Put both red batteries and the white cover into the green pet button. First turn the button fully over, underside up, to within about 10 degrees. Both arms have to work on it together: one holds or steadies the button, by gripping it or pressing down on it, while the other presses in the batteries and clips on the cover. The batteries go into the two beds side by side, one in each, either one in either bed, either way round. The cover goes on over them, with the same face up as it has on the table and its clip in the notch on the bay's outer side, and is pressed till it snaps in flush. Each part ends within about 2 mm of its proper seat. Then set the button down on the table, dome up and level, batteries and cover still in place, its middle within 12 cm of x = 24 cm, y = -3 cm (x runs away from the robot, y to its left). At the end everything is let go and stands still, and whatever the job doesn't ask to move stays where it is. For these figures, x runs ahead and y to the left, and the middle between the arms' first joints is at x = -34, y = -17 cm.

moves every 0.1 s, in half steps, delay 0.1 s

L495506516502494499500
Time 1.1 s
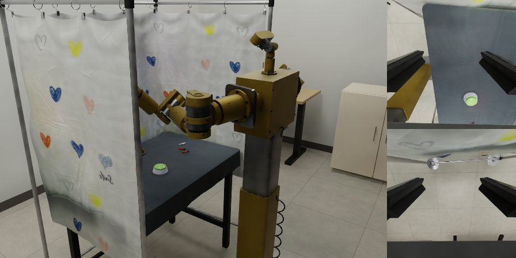C520 R570686784497600499420498560091e620633805 L435674590498600500420498560092e473622625

L487512534500486497500
L483526572504474495500
L479538601511464495500e544480527
L488544617519466496500e548484525
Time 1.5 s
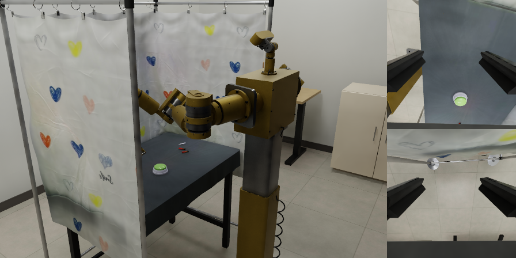C520 R570686784497600499420498560091e620633805 L432680602501600503409499541092e478622627

L496546624525466497500
L509550622533468498500
L519552619539472499500
L530562599542476500500
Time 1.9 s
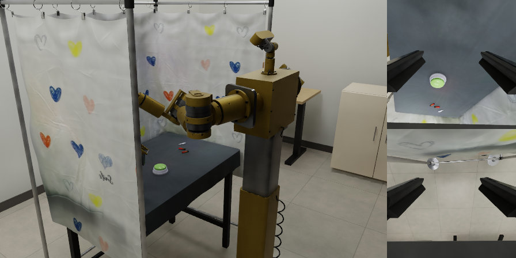C520 R570686784497600499420498560091e620633805 L432687627499597525402494519092e486628626

L542566596549478499500
L558570591558482498500
L572572589562488497500
L587576576564492493500
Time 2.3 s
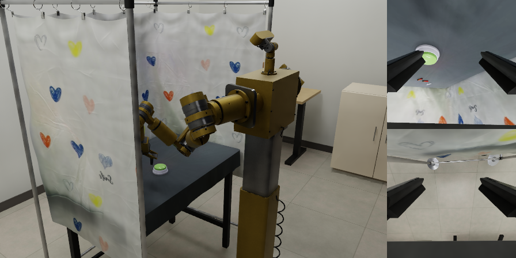C520 R570686784497600499420498560091e620633805 L440698654491573567400491497092e503663602

L598580565565496488500e667608281
L579570534547496486500
L556560509528498487500
L524524510514498492500
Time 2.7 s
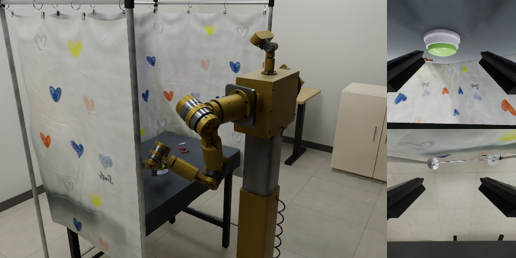C520 R570686784497600499420498560091e620633805 L455708665493543590400498494092e526680573

L507512500e504504482
Le496502491
hold
L496498501
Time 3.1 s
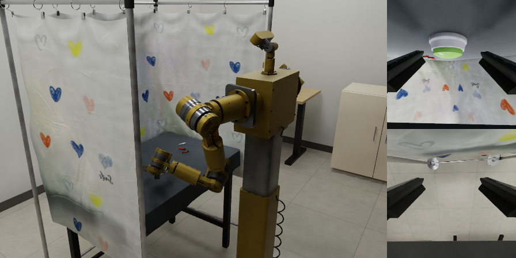C520 R570686784497600499420498560091e620633805 L456710665494543590400500493092e529680570

L496498501
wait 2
L506512523
L513526542
L517528547e501502484
L510528542e492504486
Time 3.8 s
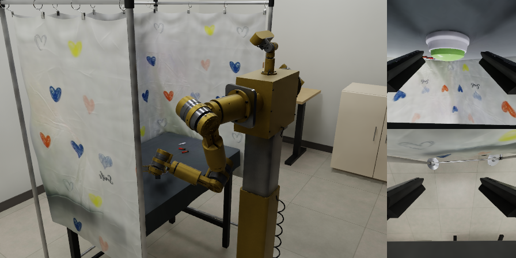C520 R570686784497600499420498560091e620633805 L457713672493542591400500492092e529680570

L504526536
L500522537
L499512523500502500460e487504492
L500502507500502500460e489504485
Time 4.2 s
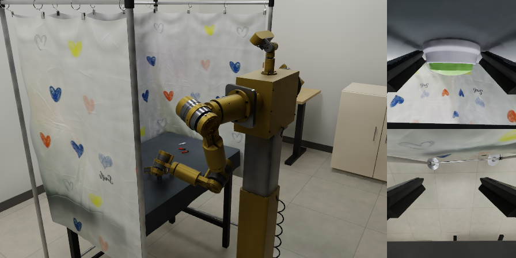C520 R570686784497600499420498560091e620633805 L458717678494542590400500493088e528680569

L498500497500500503460
L500500500500500500460
L501500502500500500460
hold
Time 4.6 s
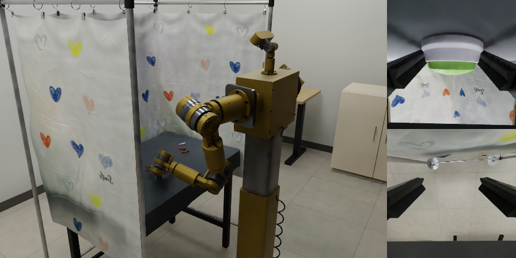C520 R570686784497600499420498560091e620633805 L458717679494542590400500493084e527681567

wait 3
L502480499
L502460499501502504490
L503458498502508520490e490508465
L505464496502514533490e485510445
L512478489499522553490
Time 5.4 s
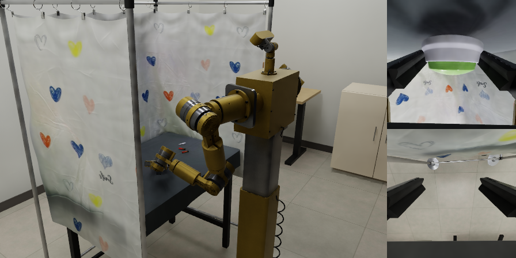C520 R570686784497600499420498560091e620633805 L458709679493540591401486499084e526681563

L510478490500528569490
L515480489500530579490e482506414
L515482487499530587490e474502403
L523492481498532590490
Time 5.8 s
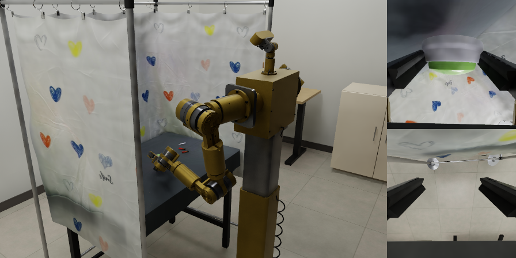C520 R570686784497600499420498560091e620633805 L460703678491535593428433518084e522682548

L523492481500530589490
L520494480500526592490
L522496482500524592490
L523500484498522590490
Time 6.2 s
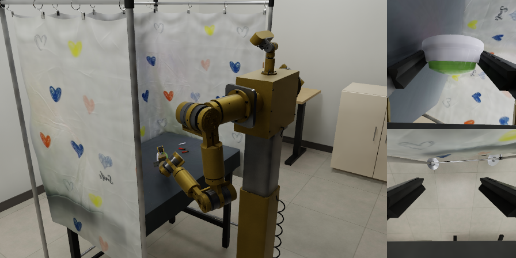C520 R570686784497600499420498560091e620633805 L464699676488527596485404525084e518681533

L523502484497520591490
L524504482497518591490
L525508484496518594490
L524514485494516593490
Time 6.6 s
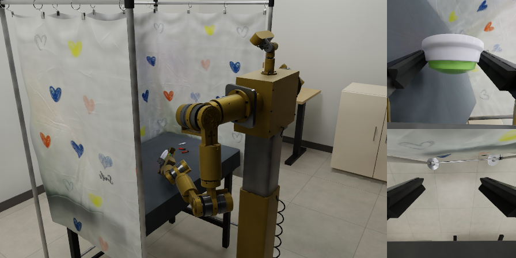C520 R570686784497600499420498560091e620633805 L468698673485517597561424523084e511676519

L521514488494514593490
L517516490495512585490
L516520491495510578490
L513524493495506561490
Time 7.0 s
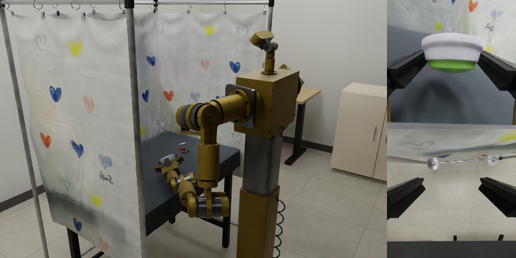C520 R570686784497600499420498560091e620633805 L470700671484512598594472518084e508674515

L511528495497502544490
L508536497499502523490
L505546496499500508490
L502528499
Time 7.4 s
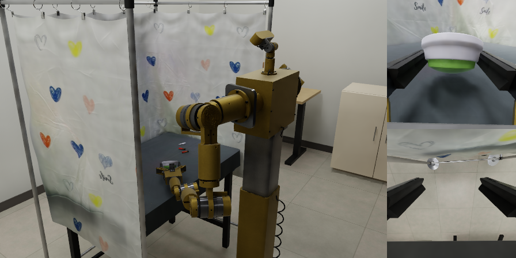C520 R570686784497600499420498560091e620633805 L472708669483510598599500517084e510675515

L501508502
hold
hold
hold
R500500500500500500481 L500508500
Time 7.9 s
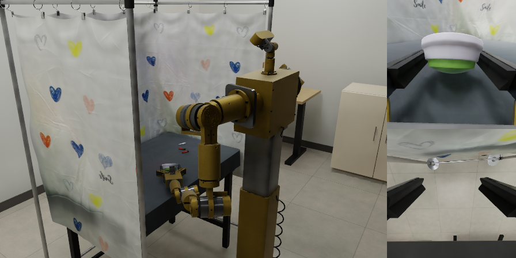C520 R570686784497600499420498560091e620633805 L472710669483510598599501517084e510675516

R500500500500500500481 L500516500
R500500500500500500486e511484509 L500512500500500500514
Re511484509 L500502500500500500507
R504498505 L501498502500500500507
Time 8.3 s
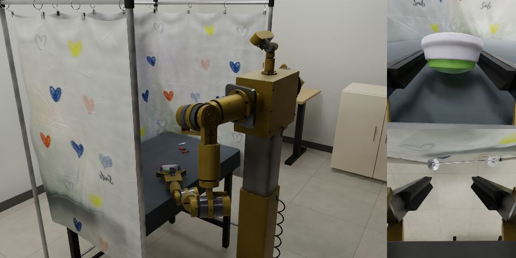C520 R570686784497600499419498559070e621633806 L472711669483510598599501517086e509675516

hold
hold
hold
hold
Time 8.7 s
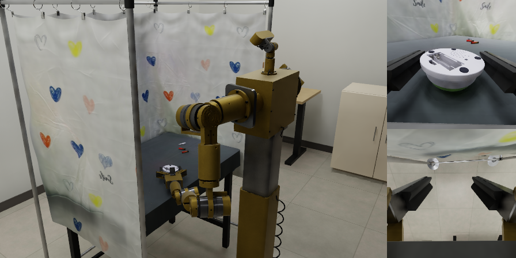C520 R570686784497600499419498559071e621632806 L472711669483510598599501517089e510675516

L504466478
L507432455
L495458476484500495500
Re518470514 L485494506467500489500
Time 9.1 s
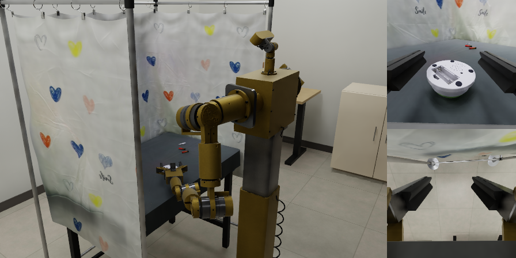C520 R570686784497600499419498559071e622631807 L473705665484516597599500516089e510674514

Re519466516 L465488530446500483500
R503498508 L454484543426500479500
L445470540414500480460e299534758
L438464530403500481460e260480834
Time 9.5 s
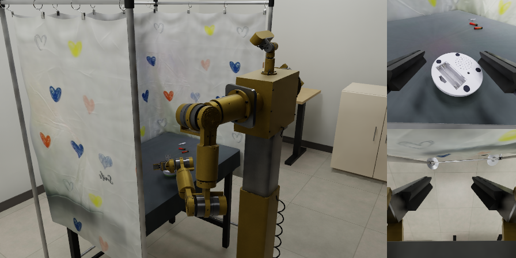C520 R570686785497600500419498559071e624627808 L469709670490552585598493516080e499676531

Re517472513 L433454509399500487460e270424854
Re517470513 L428440493398500492462e304370847
R504498505 L433426472409500497478e356346792
L447420464423500499490e408346722
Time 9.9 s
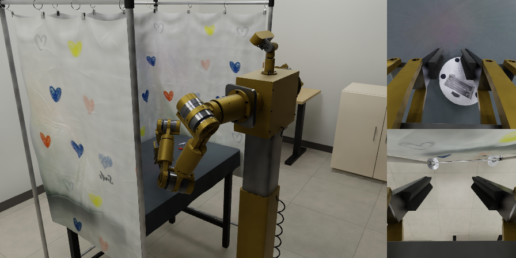C520 R570686784497600499419498559071e625625809 L462709666499592540597492521021e473668573

L470432465450498502500
L490462453465496503500
L500480456480498502500
Re507482507 L502488469488498501500
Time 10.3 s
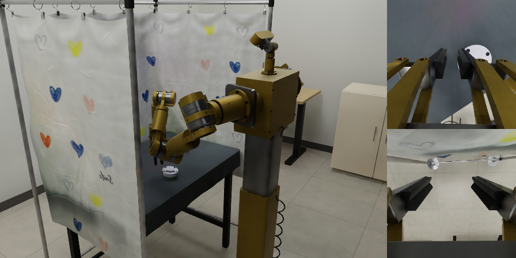C520 R570686784497600499419498559071e625625809 L458700657498599513597499524020e464652597

Re506482505 L501496484
hold
hold
hold
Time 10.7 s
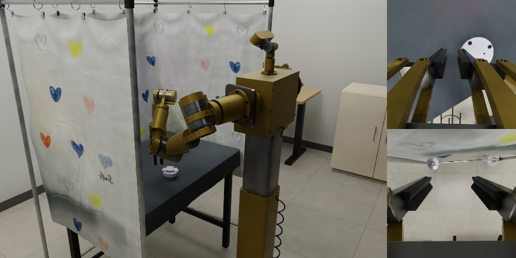C520 R570686784497600499419498559071e626623810 L458699654497600509597500524020e464650598

Re501494502
R504502505500502500500e507490503
R510504510502504499500e514484505
R518506514502508496500e520478508
R521508519502510496500e529470509
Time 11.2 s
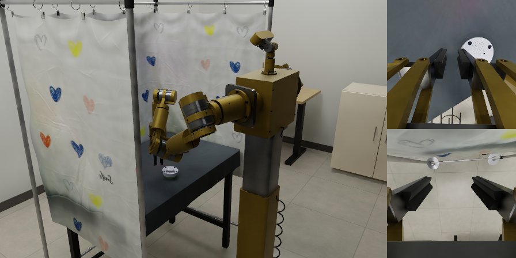C520 R572687785498600500421499561071e629621811 L458699654497600509597500524020e464650598

R526510523502512496500e538464512
R536514526504516495500e547460510
R545516529504520495500e556456509
R554518530501524494500e565454508
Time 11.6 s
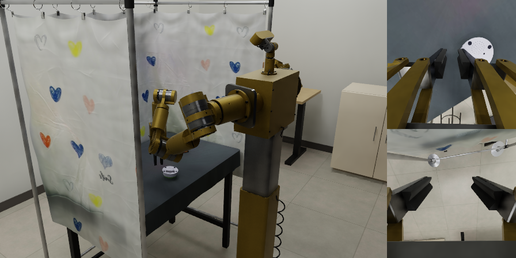C520 R579690790501600501428500570071e638613813 L458699654497600509597500524020e464650598

R562520532499528496500e573452502
R569522531499532496500e579450497
R580526529498536494500e583450492
R585528522496540495500e588452486
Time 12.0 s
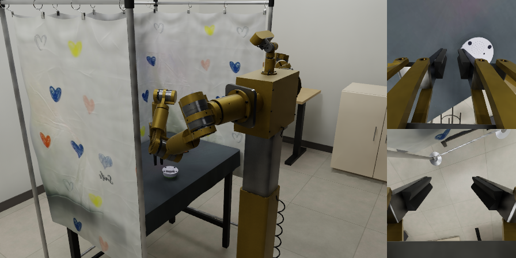C520 R592695795505600499446504584071e653603812 L458699654497600509597500524020e464650598

R588530516495544496500e594454476
R590530509494548499500e598458469
R592532500491552501500e602462461
R596538490490556500500e604468452
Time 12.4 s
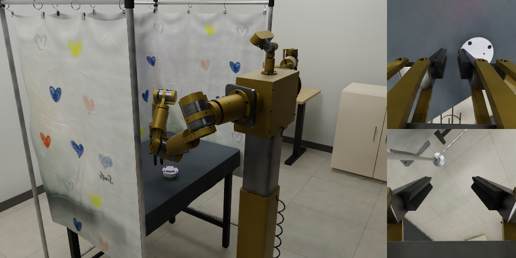C520 R607701796504600493472508596071e669596808 L458699654497600509597500524020e464650598

R590538482488560501500e599476446
R582538470488560504500e597484440
R578542461486562505500e596490431
R568544451486560505500e588496427
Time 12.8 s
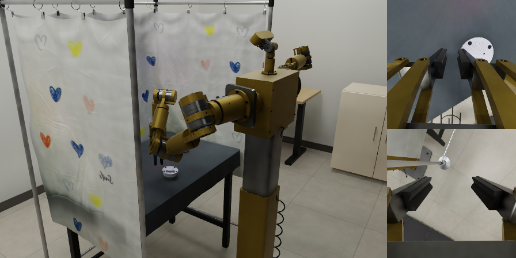C520 R624709791498599484514517598071e688591797 L458699654497600509597500524020e464650598

R559542445485562506500e581502424
R549542438486560508500e576508421
R541542434485560506500e569512421
R530540429483556507500e558518423
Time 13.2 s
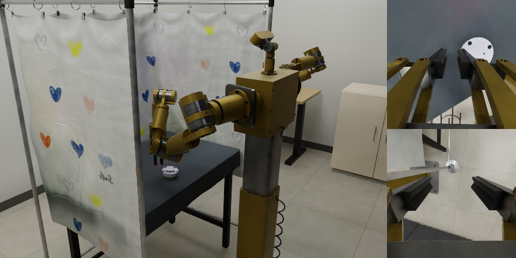C520 R636719778483596476557529577071e706592780 L458699654497600509597500524020e464650598

R520538429483554507500e552520425
R513536426485552506500e544522428
R506532429485546506500e536522434
R502528434484540505500e529524442
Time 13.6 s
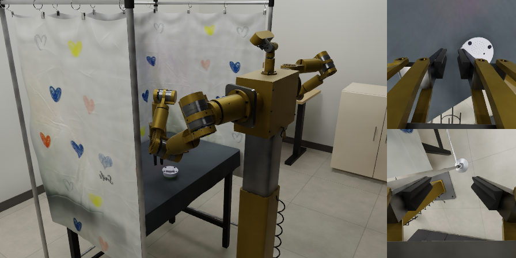C520 R639726764470592474578539548071e715595767 L458699654497600509597500524020e464650598

R499526441485536503500e523522449
R494520447490530503500e518518457
R494516457491524501500e513514463
R494510467492516503500e508512474
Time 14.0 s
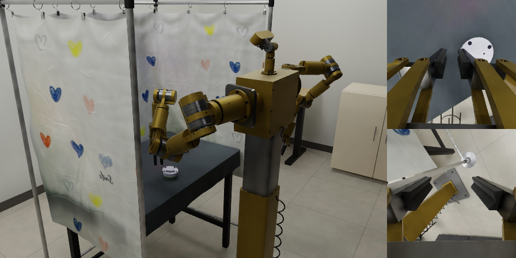C520 R639731754463589474586543527071e719599758 L458699654497600509597500524020e464650598

R496506481497510502500e505508484
R499504491e503504493
R499502496
hold
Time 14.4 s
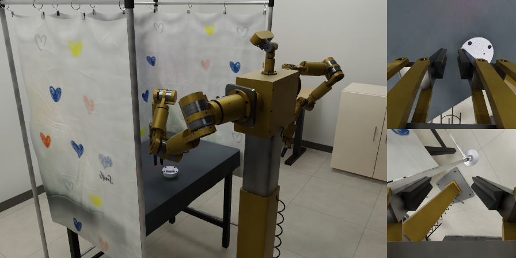C520 R639732752461589475587544522071e720600755 L458699654497600509597500524020e464650598

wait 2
R498504494501498502500e503506493
R499516481508496504500e508514470
R493530463516492508500e514528438
R476536436521488515500e516542407
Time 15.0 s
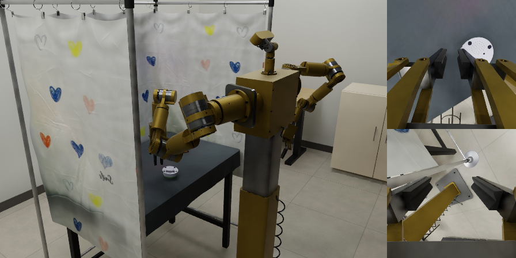C520 R639734749460589478585545527071e721602750 L458699654497600509597500524020e464650598

R444532415525486521500e513554382
R404520394532484527500e502562363
R357496384536482533500e487570352
R311458382538484539500e469572347
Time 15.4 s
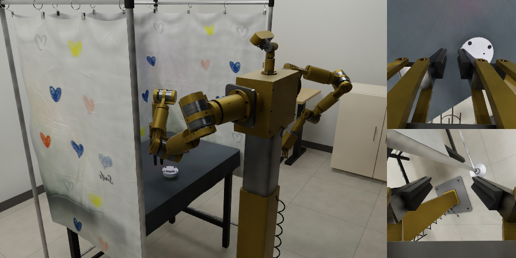C520 R622740729446584493569549553071e721614723 L458699654497600509597500524020e464650598

R278416394540486545500e453570349
R262372413542490548500e440564359
R268338435542498548500e430554373
R291318461540502545500e429542391
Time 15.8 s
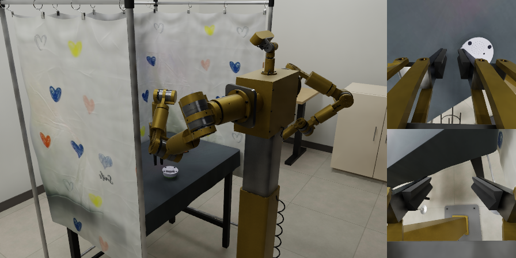C520 R582721713425565510550546574071e713625699 L458699654497600509597500524020e464650598

R333322480531506539500e435530414
R380350495524506530500e447518437
R432404502517504517500e467510462
R474460502505504506500e487504485
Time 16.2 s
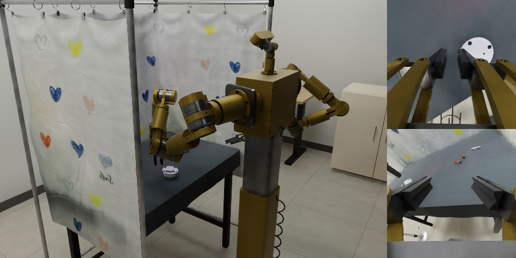C520 R552689709412542524541539583071e702631683 L458699654497600509597500524020e464650598

R493490500
hold
hold
hold
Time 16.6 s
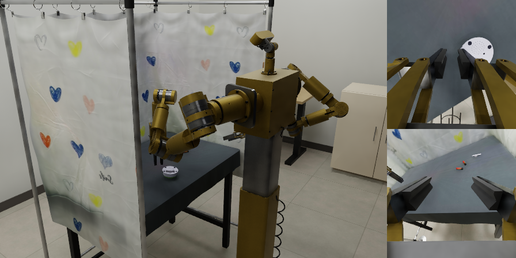C520 R550685709412540525541538583071e700632681 L458699654497600509597500524020e464650598

R495502504e498510504
R487512517506502501500e488526504
R473522534511504502500e474544502
R458532555516506501500e456562500
R446538571518508502500e440578502
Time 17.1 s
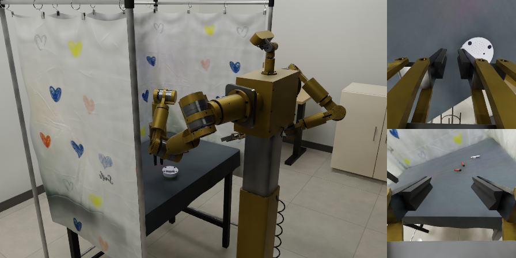C520 R546690715412538530543533584071e694640682 L458699654497600509597500524020e464650598

R433542585521510502500e425588505
R424544597522514499500e407592508
R415542604520516498500e391590510
R406536602518514497500e381582512
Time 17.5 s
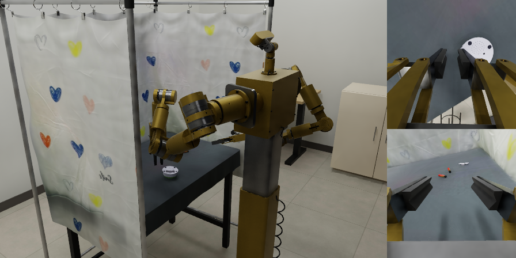C520 R534700732416535541550520584071e680655683 L458699654497600509597500524020e464650598

R402532603516514495500e373572515
R399526595511514495500e368560519
R398520581508510494500e369546520
R399512565505508494500e375530521
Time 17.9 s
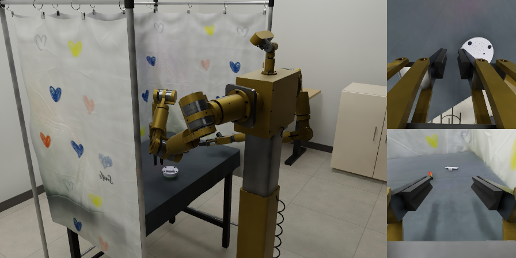C520 R516708752422534553558507581071e656668686 L458699654497600509597500524020e464650598

R407508552504506492500e384518520
R413502536501504494500e397508518
R427498526499502496500e415502515
R445494515499500496500e439498512
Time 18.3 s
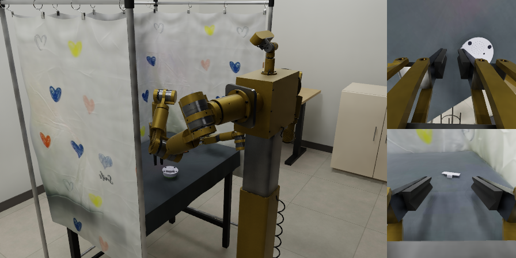C520 R499712762427538557562501579071e635672689 L458699654497600509597500524020e464650598

R466494507e463498507
R484494502e485498503
R496498501
hold
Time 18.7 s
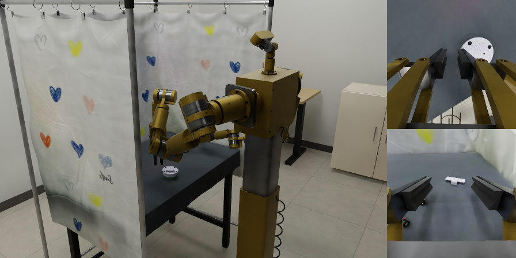C520 R493711764427539557562500579071e627672691 L458699654497600509597500524020e464650598

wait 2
R480512520e479508522
R442532559e441518562
R435530577e431516572
R462506550e460506541
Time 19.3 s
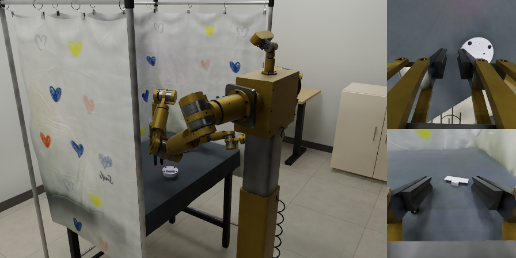C520 R486716769428540556562501579071e621673696 L458699654497600509597500524020e464650598

R489498515
hold
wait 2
R500500500500500500495
R500500500500500500495
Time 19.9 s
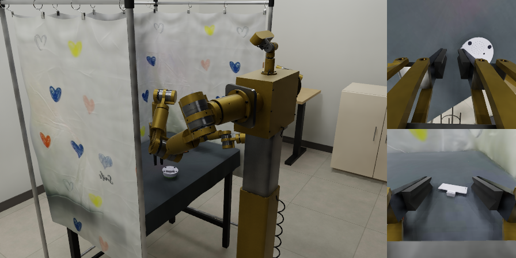C520 R483716773428539557562501579071e617674700 L458699654497600509597500524020e464650598

R500500500500500500495
R500500500500500500492
R500502500500500500492
R500500500500500500492
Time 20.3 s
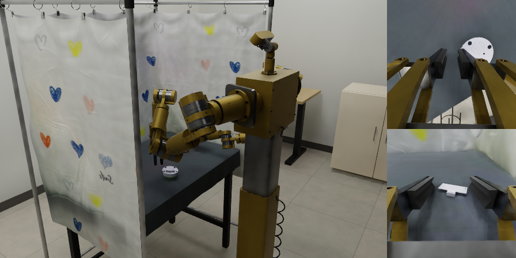C520 R483716773428539557562500579062e617674701 L458699654497600509597500524020e464650598

R500500500500500500492
R500502500500500500492
R500500500500500500492
R500500500500500500492
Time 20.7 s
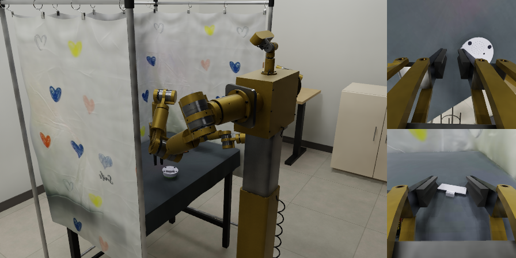C520 R483716774428539557562500579050e617674701 L458699654497600509597500524020e464650598

R500500500500500500492
R500500500500500500492
R500500500500500500494
hold
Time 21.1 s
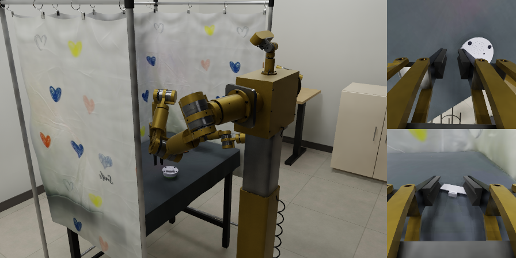C520 R483716774428539557562500579040e617674701 L458699654497600509597500524020e464650598

hold
hold
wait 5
R500500500500500500535
R500500500500500500535
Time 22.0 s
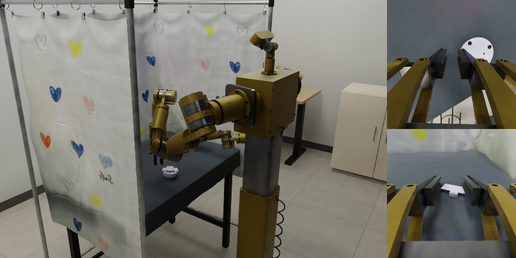C520 R483716774428539557562500579044e617674701 L458699654497600509597500524020e464650598

R500500500500500500525
R500500500500500500507
hold
hold
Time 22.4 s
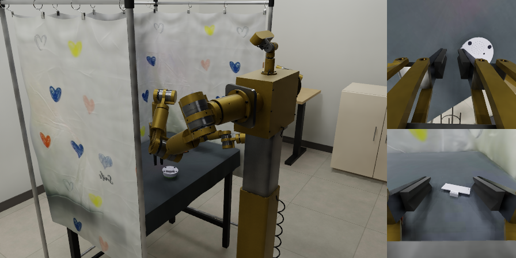C520 R483716774428539557562500579073e617674701 L458699654497600509597500524020e464650598

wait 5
R506500501500506500500
R513500501500512500500
R513500498500514500500
R512500499500514500500e495504514
R505500496500506500495e498506514
